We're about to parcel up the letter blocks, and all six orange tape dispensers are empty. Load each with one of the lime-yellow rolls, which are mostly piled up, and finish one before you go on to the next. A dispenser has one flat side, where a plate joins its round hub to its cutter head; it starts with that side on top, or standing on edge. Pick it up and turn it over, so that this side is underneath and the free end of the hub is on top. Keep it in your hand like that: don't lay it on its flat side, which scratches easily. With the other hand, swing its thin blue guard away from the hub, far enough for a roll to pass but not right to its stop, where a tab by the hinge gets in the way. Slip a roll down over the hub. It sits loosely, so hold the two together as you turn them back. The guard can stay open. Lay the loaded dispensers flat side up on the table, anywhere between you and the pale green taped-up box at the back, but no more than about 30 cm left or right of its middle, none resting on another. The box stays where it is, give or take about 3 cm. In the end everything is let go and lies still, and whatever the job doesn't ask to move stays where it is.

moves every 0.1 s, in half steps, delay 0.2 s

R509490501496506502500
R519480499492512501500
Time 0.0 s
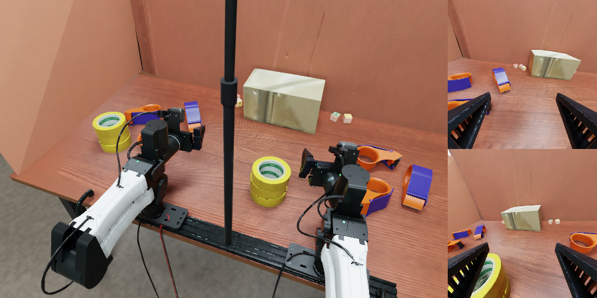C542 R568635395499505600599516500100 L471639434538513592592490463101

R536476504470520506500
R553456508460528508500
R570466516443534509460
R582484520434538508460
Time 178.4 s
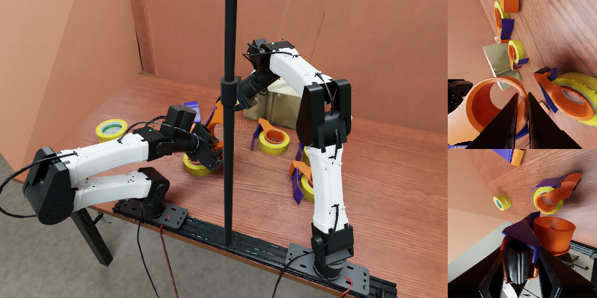C542 R496621432425566500556564447040 L493647422560552561447583481029

R506492498504500500490 L464444487499486492500
R507498501507500497490 L446420479495478487500
R510522520528498488490 L438416482476460480500
R514546540545496483490 L438422491459444476500
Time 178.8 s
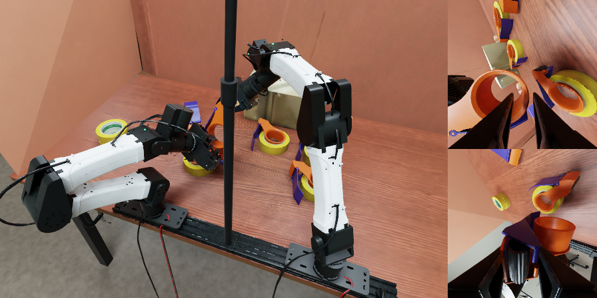C542 R496622432425566501556564447040 L487641418557554562449582474029

R520566559572492474490 L452426509445426467500
R521576571592488470490 L465428525436414462500
R523580564606484462490 L488428538431410455500
R522582552609482454490 L503426542433410450500
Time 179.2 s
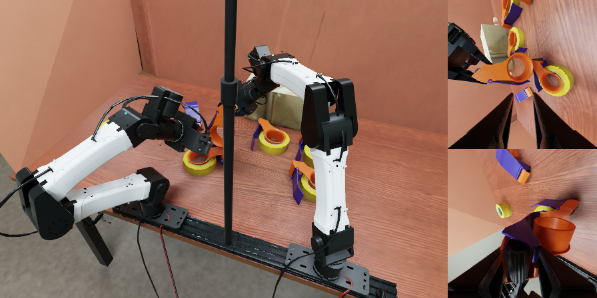C542 R498633443429565526561576477040 L479629418543567561474574438029

R521576530610482447490 L520424557438406446500
R522570517612484442490 L529424570439402443500
R521544493613488439490 L542432584441400442500
R519524479613494438490 L549440590443400442500
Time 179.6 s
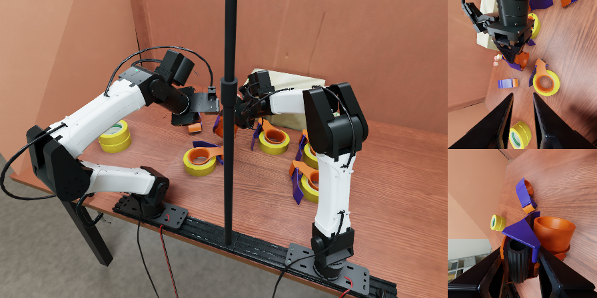C542 R499644448435554554573565522040 L481619427533576556517554417029

R509484459611498445490 L559458590443404446500
R500456448608502453490 L565472588442406450500
R495436446591506468490 L560498570451424466500
R490430450572506481490 L551518554457442479500
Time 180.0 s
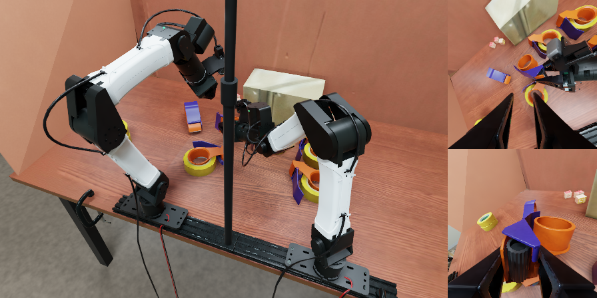C542 R498644440439525575579524556040 L491612443526585545564520426029

R497448471545508488490 L531520526469464489500
R502464488527508493490 L521512513482480493500
R507478501516510496490 L509502501491490495500
R506482504512510497490 L504496500494494496500
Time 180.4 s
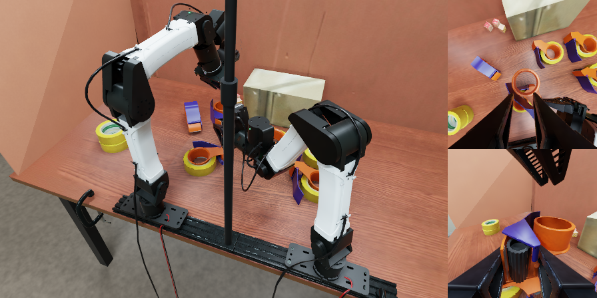C542 R495636432438506578579503562040 L497616450522591535581503441029

R504486505510508498490
R504484505508506499490
R506488504508506499490
R504488505506506498490
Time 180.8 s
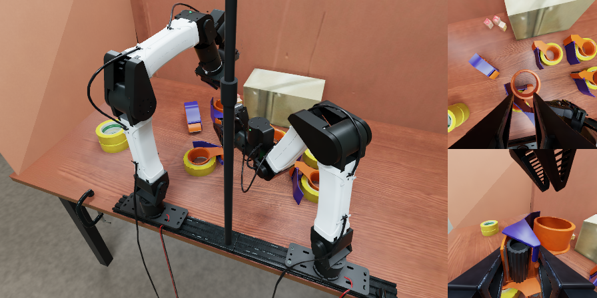C542 R495635432439504579579501561040 L497615450523591535582501443029

R504490505506506498490
R503492503
R501494502
R500494500
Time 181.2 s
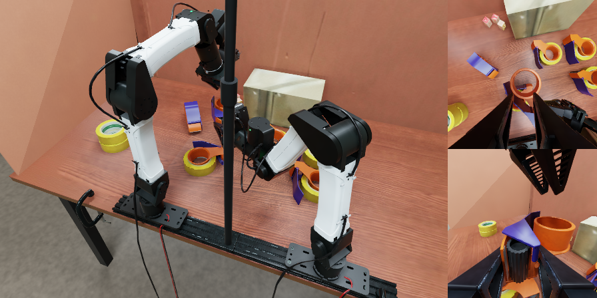C542 R496635433441503581581498559040 L498615450523591534582500443029

R498494501
R498496501
hold
hold
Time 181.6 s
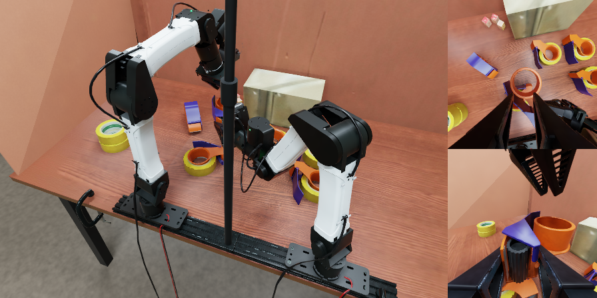C542 R496634433442503581581498559040 L498615450523591533582500443029

hold
L500516500496502502480
L502532499493506503480
L498556501488504507491
L493576503482504510500
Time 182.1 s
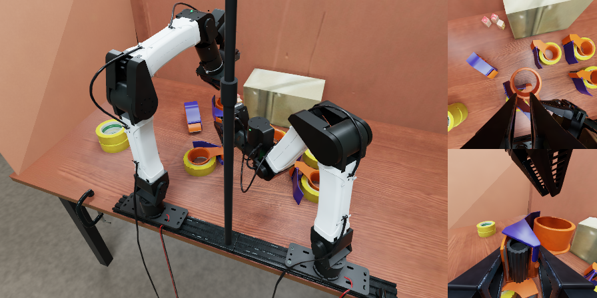C542 R496634433442503581581498559040 L498616450523592533582499443009

L490568502488504507500
L488550498495504504500
L482528494498506501500
L475518493500508500500
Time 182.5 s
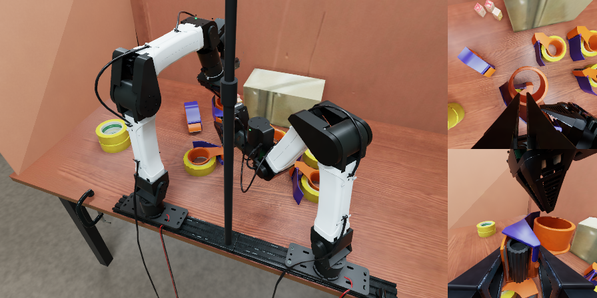C542 R496634433442503581581498559040 L498624451521594527582498443009

L464510491502506499500
L456508488503506501500
L452506483
L451508481
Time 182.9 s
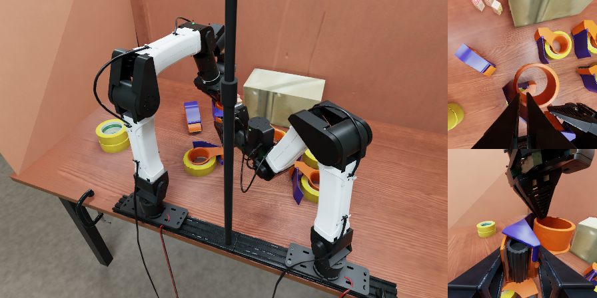C542 R496634433442503581581498559040 L492627451520594526582498443009

L457508479503504501500
L460504478
L476500489502502499500
L487496499502500499500
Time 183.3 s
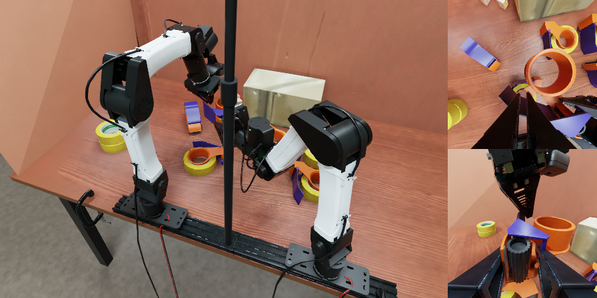C542 R496634433442503581581498559040 L486627450520594527582499443009

L493478505504498500500
L494456511507498501500
L478456531510488498500
L460474549510480498500
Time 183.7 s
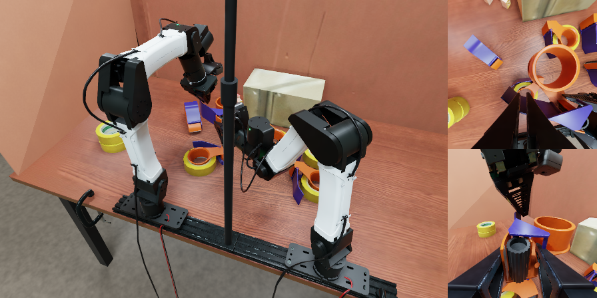C542 R496634433442503581581498558040 L484622451521594529583499444009

L419494566513464499540
L392498580520456496540
L368512577518452497520
L354536559508452499500
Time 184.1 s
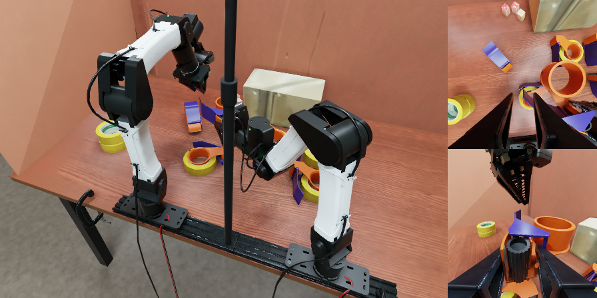C542 R496634433442503581581498558040 L474619461518590540591500458048

L346556532499452503500
L344564516495454504500
L342578495491454504500
L342582484490454502500
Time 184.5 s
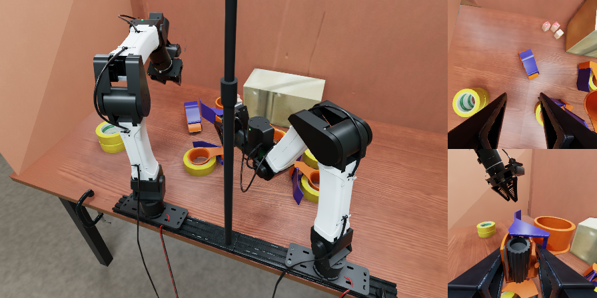C542 R496634433442503581581498559040 L444624471504587549600501491050

L343586468487454501500
L349588459487456501500
L354590446487456499500
L359592438486456497500
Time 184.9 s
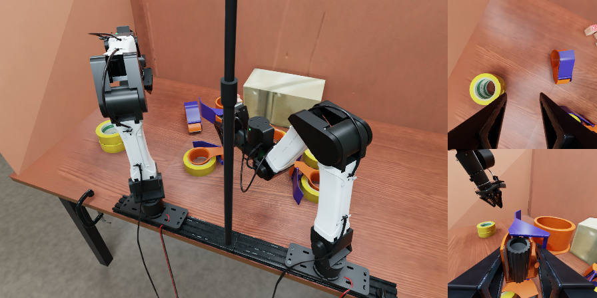C542 R496634433442503581581498559040 L420633469492588546599501516050

L365594431488456496500
L370596429490456496500
L395592440490464498500
L419586452492472497500
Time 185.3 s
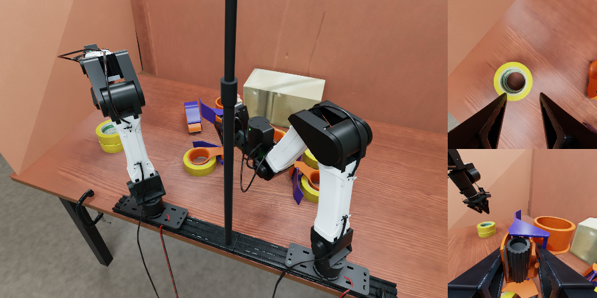C542 R496634433442503581581498559040 L394645460481590540591500542050

L457566470492486497500
L483550479495492498500
L499534487
L504526488
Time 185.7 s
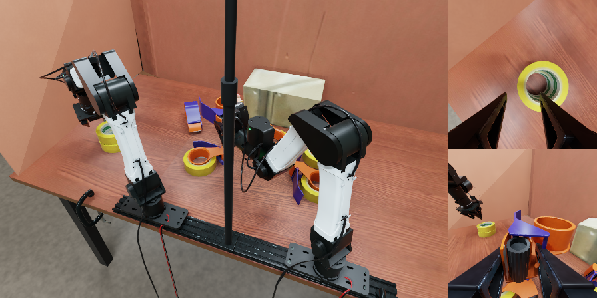C542 R496634433442503581581498559040 L382654456477590537585500553050

L505524485493498499500
L505524485495498498500
L505524487495498498500
L505522487495500498500
L504518488
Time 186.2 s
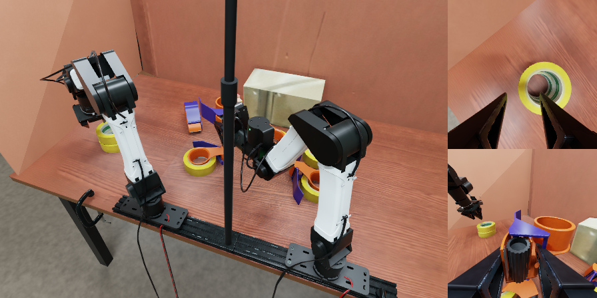C542 R496634433442503581581498559040 L383655456477590536585500553050

L501512491
L500506494
L499504498
hold
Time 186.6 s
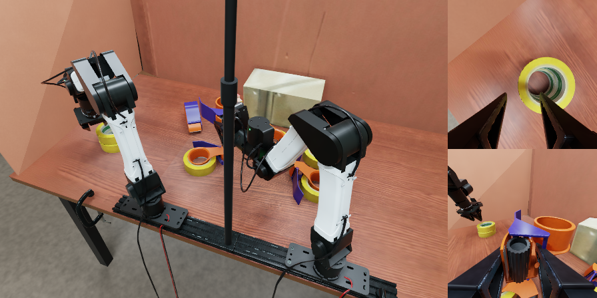C542 R496634433442503581581498559040 L383657454478591535585500553050

hold
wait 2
L505508507
L507516512497502499500
L503536518
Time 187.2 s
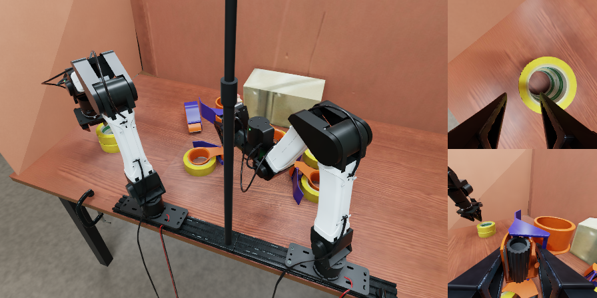C542 R496634433442503581581498559040 L383658455478591535585500553050

L497550525
L500548526
L504544520
L505524513499502498460
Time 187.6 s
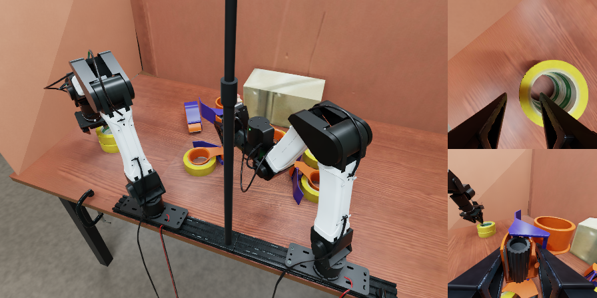C542 R496634433442503581581498559040 L381665457478591534585501553050

L503512507499500498460
L502502504502500499472
L500502500499498498479
L503502501499500498479
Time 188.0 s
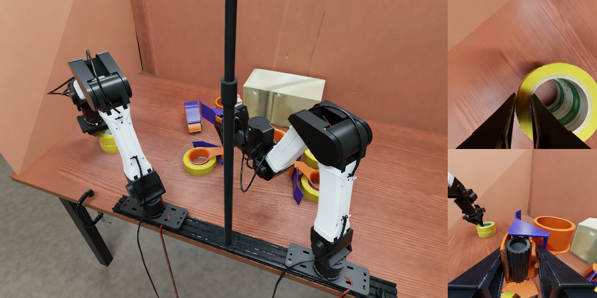C542 R496634433442503581581498559040 L380667458478592534585501553022

L503502503499500498479
L502500504
L500498504
L502460516505502502490
L502424530509502507490
L515388546513506510490
L528358562519508514490
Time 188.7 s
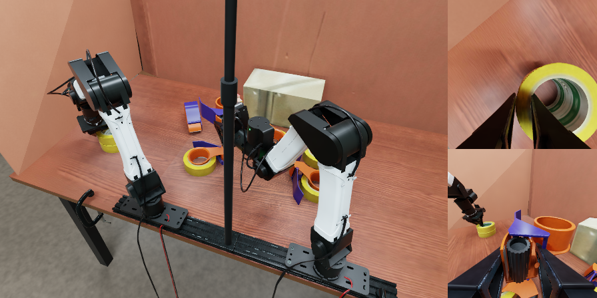C542 R496634433442503581581498559040 L381667457480593530585501553022

L559324588527516517490
L580306599532520519490
L594320591531522517490
L599342576525520513490
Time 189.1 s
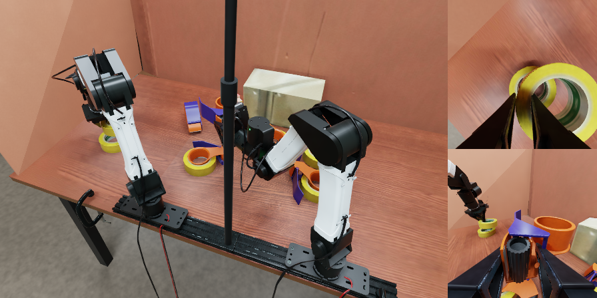C542 R496634433442503581581498559040 L390653465480592533589503545022

L608346557524522511490
L618336553527524513490
L628320542532528515490
L636312534535530516490
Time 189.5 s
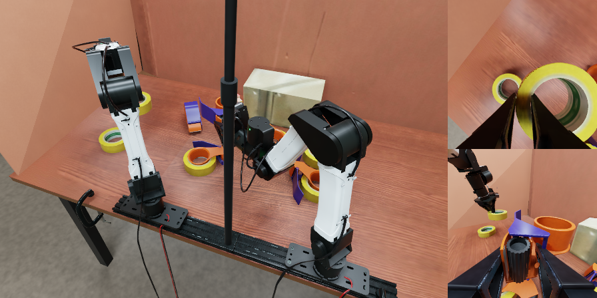C542 R496634433442503581581498559040 L412636475483590540596506528022

L641318515532530515490
L642330501531532513490
L644348487527534513490
L646358476524534511490
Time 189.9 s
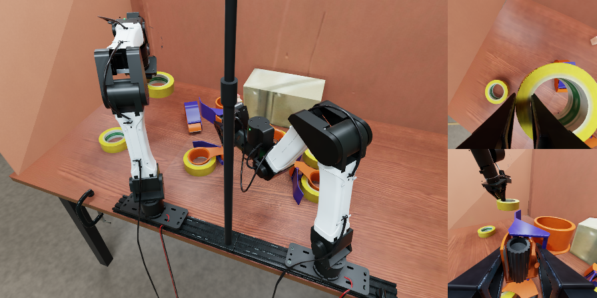C542 R496634433442503581581498559040 L434619478486587548599510510022

L652382464518536512490
L654400459514538512490
L654438453504536514490
L652472454496534517490
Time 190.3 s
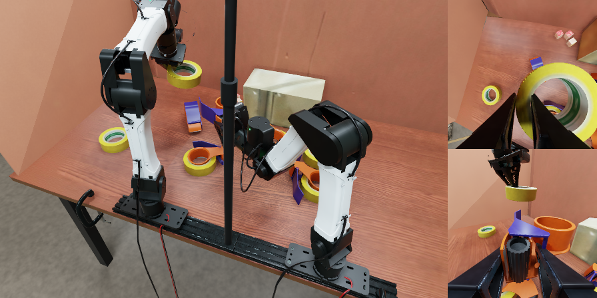C542 R496634433442503581581498559040 L461606472492586551597518484022

L644510450489532520490
L637528449485530521490
L603518455490522517490
L577506466498516510490
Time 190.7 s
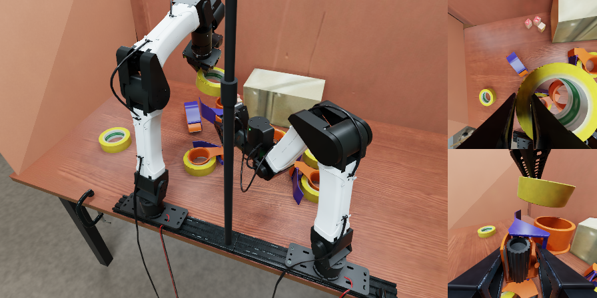C542 R496634433442503581581498559040 L487611462492591540587526458022

L538484482505506502490
L513470495510500498490
L503464501511498495490
L503464501511498495490
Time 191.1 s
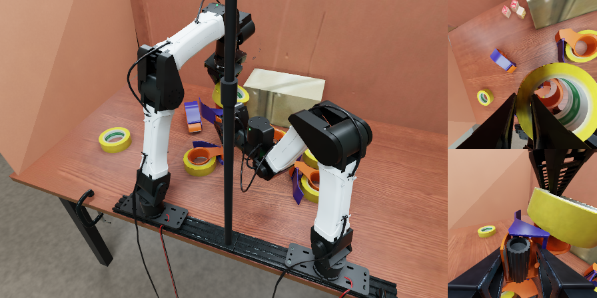C542 R496634433442503581581498559040 L496616458489593535581529449022

L504466500511498495490
L504466500511498495490
L504474500508498494490
L501482497505498496490
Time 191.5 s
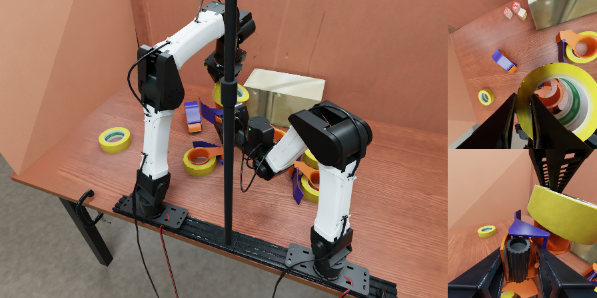C542 R496634433442503581581498559040 L496614458489592537581530450022

L499488498
L499490498
L499492498
L499494498
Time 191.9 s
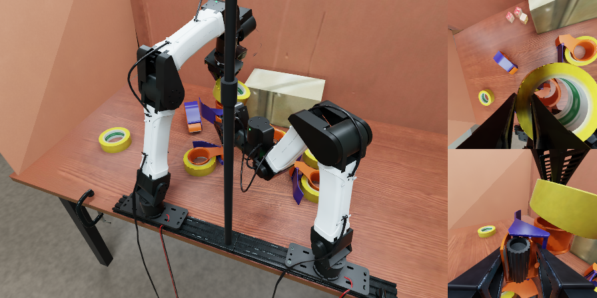C542 R496634433442503581581498559040 L497613458490592539582530451022

L499494498
L499494498
L499494498
L499494498
L499496498
L499496498
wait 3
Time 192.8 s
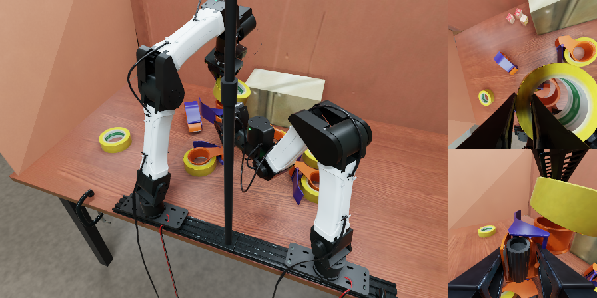C542 R496634433442503581581498559040 L497612458490591539582529452022

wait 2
L496502495
L494506490
L494520490
L494538492500500500490
L500548496498502501490
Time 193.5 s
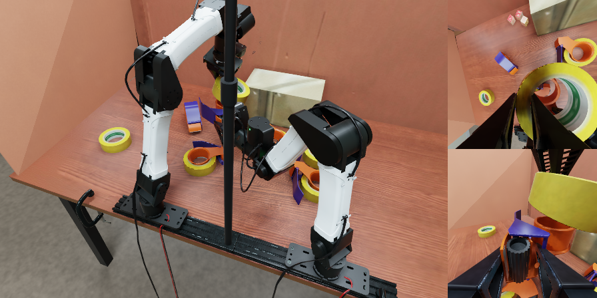C542 R496634433442503581581498559040 L496611457492591542583529452022

L501548497499504503490
L496538502498502501490
L490532502496502500490
L483528501494502500490
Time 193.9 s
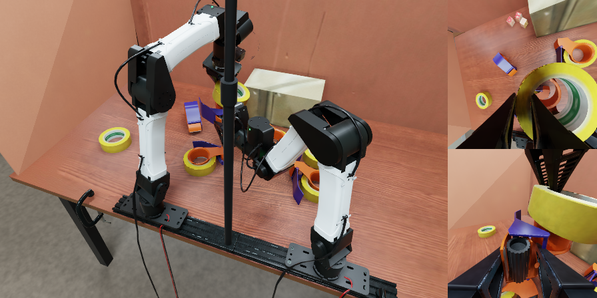C542 R496634433442503581581498559040 L496615457494590543583528453022

L481530501494502500490
L481532501491502499490
L485536500490502496490
L490542498486504488490
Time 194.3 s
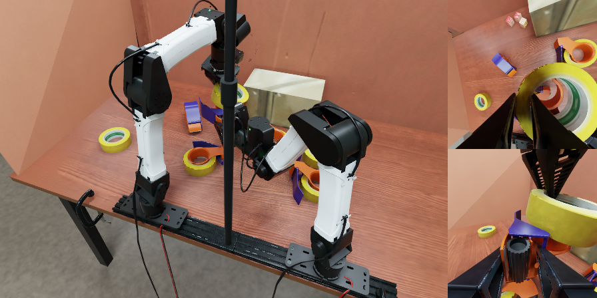C542 R496634433442503581581498559040 L495616457495590543583528452022

L493546494487506484490
L493546494485506480490
L492548492486506478490
L490544498487504479490
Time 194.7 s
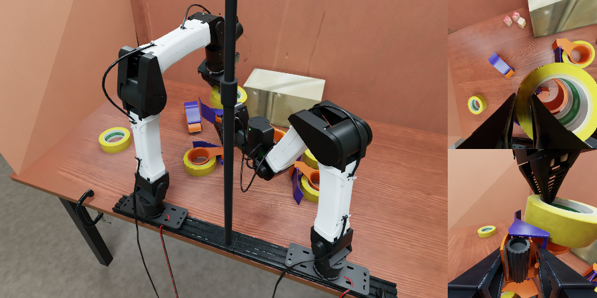C542 R495634433441503581581498559040 L493619458505591542586518452022

L488542498490502480490
L496538502491502489490
L502534504491502495490
L504528505493502499490
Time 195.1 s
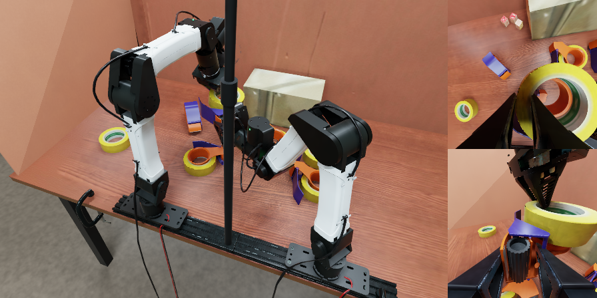C542 R495634433441503581581498559040 L492622459512590541587511452022

L502528504493502499490
L502528504493502499490
L502528504493502499490
L501530502494502500490
L501530502492502501490
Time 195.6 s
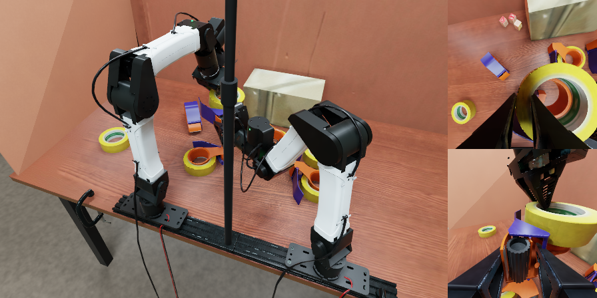C542 R495634433441503581581498559040 L492622459513590542587510452022

L498526501492500501490
L501520502494500500490
L501520502
L503516501
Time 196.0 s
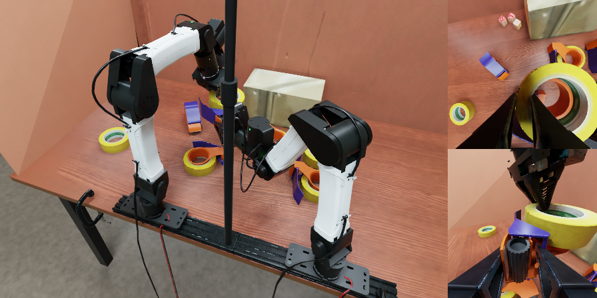C542 R495634433441503581581498559040 L492624459513591540587509452022

L500510500
hold
hold
hold
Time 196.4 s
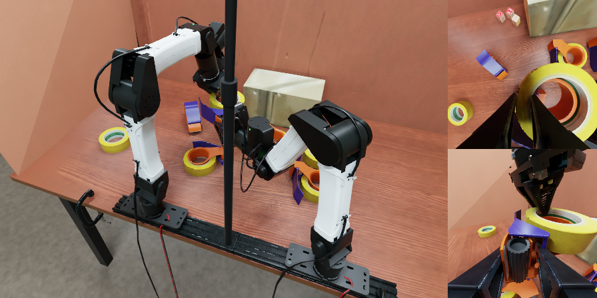C542 R495634433441503581581498559040 L492626459513591539587509451022

hold
L500498500500500500515
L500498500500500500515
L500498500500500500512
R502492499
R502488499
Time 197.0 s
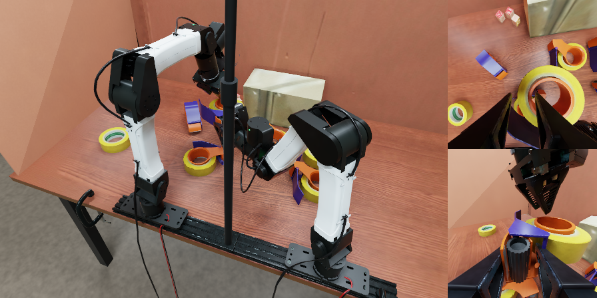C542 R495636433441505581581499559040 L492626459513591538587508451035

R502488499
R502490499 L499496507501500502500
R502492499 L499494513502498504500
R501490502500502504490 L499462513508500503500
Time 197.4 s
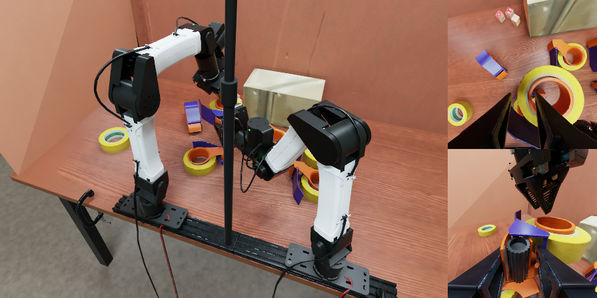C542 R495635433441504581581499559040 L492625459513591539587508451035

R502488506497502508490 L498432510512500502500
R512474530488508522490 L489424500519504499500
R520462552478514535490 L485434495525506498500
R534428586467518551490 L489434483542510487500
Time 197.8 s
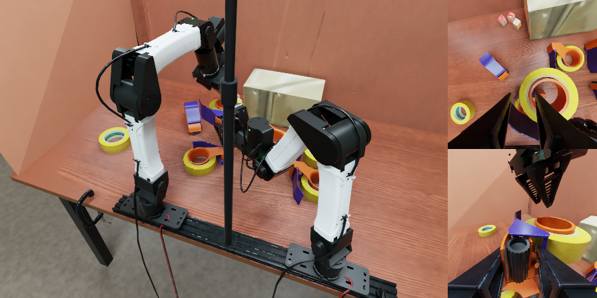C542 R495635434442505581581504558040 L492618460514589542587509451035

R549398607460524560490 L494430474559514475500
R558358597455522569490 L491442458569516467518
R558320576457516574490 L491460452570516464518
R549282534462510579490 L503494436563522465508
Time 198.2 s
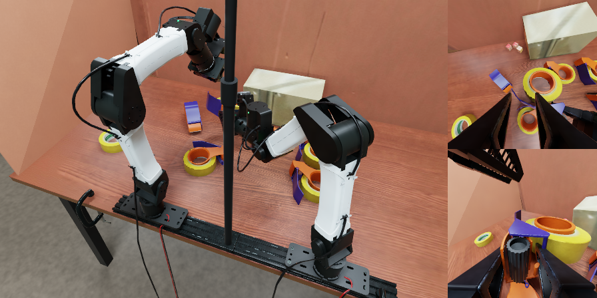C542 R502632449451518585585532542040 L492606460529567569586512451045

R539266501462506581490 L520518424560530466500
R523272458461502583490 L535534403557540470500
R513282434458502585490 L548538387556546472500
R500314411454502582490 L553526374555550475500
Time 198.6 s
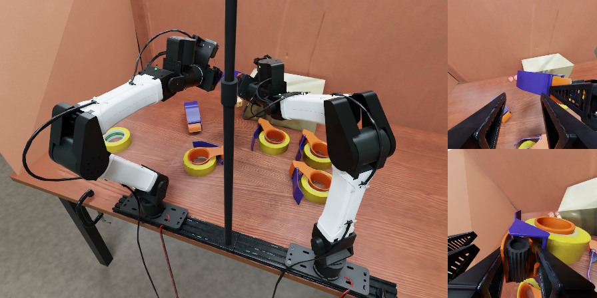C542 R511601452453527584568571516040 L493602448553515584583514445053

R491338402451504579490 L554518371553550476500
R483382412461502562490 L550504397542542480500
R475416426470498547490 L546496424530532488500
R474448448482496529490 L538502460514520496500
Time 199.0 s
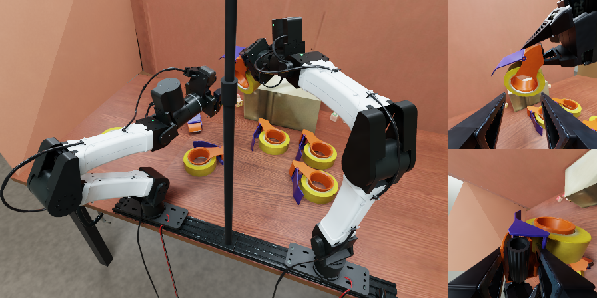C542 R512581439447532579543590492040 L501599429571477567571520432053

R482470467490496517490 L530514483505512502500
R490472480496496512490 L520524496498506505500
R495470483501496508490 L515524494498504505500
R495470483501496508490 L510518494498504505500
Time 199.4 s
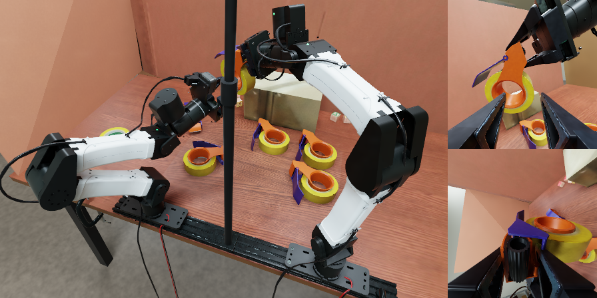C542 R510580436445533577536592486040 L504597426573472562568522430053

R495470483503496507490 L508518494
R495470483502496506490 L507518495
R496470484502496506490 L507518495
R496474486504498505490 L506516498
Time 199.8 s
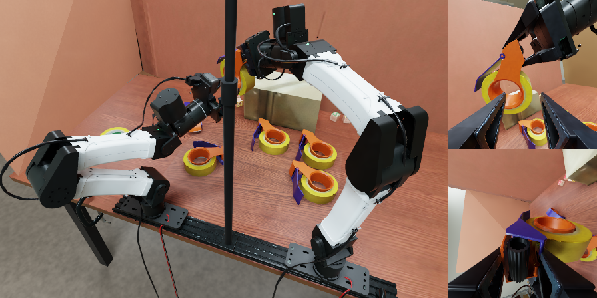C542 R509579435444533576535592485040 L505597426574472561567522429053

R496484491 L504510498
R498496496 L502508499
R499504503 L502506499
R500506504
